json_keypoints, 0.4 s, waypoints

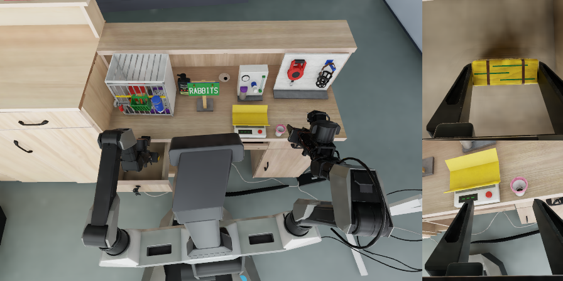R 285 -351 269, 84 0 -54, -16 -96 -25, 55. L 400 253 -83, 55 -10 -83, -17 -98 1, 58. Camera -109 -16 997, 46 -3 -89, -10 -100 -2
{"right": {"points": [184.0, -350.5, 334.5, 290.9, -315.2, 278.6, 278.7, -386.7, 260.2]}, "left": {"points": [334.0, 265.9, 16.4, 392.9, 215.2, -82.9, 406.3, 291.7, -83.6]}}

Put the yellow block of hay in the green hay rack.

{"right": {"points": [183.9, -350.5, 334.2, 290.9, -315.3, 278.4, 278.7, -386.6, 260.0]}, "left": {"points": [336.7, 265.4, 39.4, 399.7, 234.7, -59.7, 406.0, 270.8, -60.1]}}
